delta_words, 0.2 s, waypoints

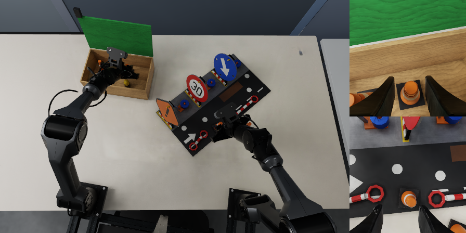R 193 862 239, -27 88 39, 85 2 53, 38. L -194 901 512, 24 71 67, 94 0 -34, 35. Camera 970, 1 95 30, 100 -1 0

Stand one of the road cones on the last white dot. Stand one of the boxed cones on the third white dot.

R right 11 down 12 tipnear 1 cw 2 tipright 1 open 1 L right 0 tipaway 0 open 1
